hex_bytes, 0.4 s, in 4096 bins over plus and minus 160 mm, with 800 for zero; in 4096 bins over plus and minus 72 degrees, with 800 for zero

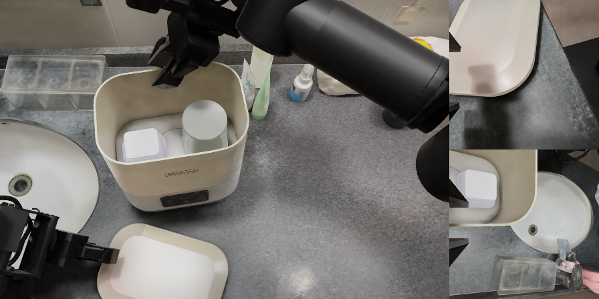R -81 566 381, -56 82 -11, -19 0 98, 36. L -201 792 124, 48 88 5, -85 45 26, 55. Camera 854, 4 92 39, 100 -4 0

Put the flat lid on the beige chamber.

79064851E88D8ED688A9B8008008008008008007D0
